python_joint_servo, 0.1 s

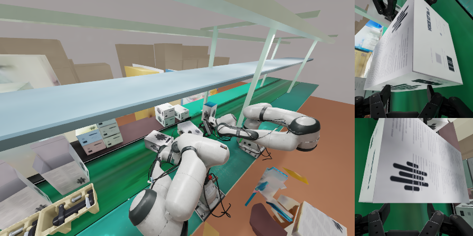R joints -15 -80 115 -159 142 149 -106, 307 -13 99, 65 33 -68, 75 -14 65, 71. L joints -63 -91 140 -165 147 159 58, 335 145 99, 54 -67 -51, -60 11 -79, 71. Camera -245 678 790, 67 -52 -53, -61 -79 1
right.servo_j([-0.256, -1.399, 2.004, -2.782, 2.471, 2.597, -1.852])
right.gripper.move(0.071)
left.servo_j([-1.108, -1.596, 2.446, -2.883, 2.561, 2.775, 1.009])
left.gripper.move(0.071)

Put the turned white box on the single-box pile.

right.servo_j([-0.308, -1.389, 1.829, -2.813, 2.408, 2.486, -1.957])
right.gripper.move(0.070)
left.servo_j([-1.225, -1.649, 2.234, -2.914, 2.481, 2.657, 0.855])
left.gripper.move(0.070)
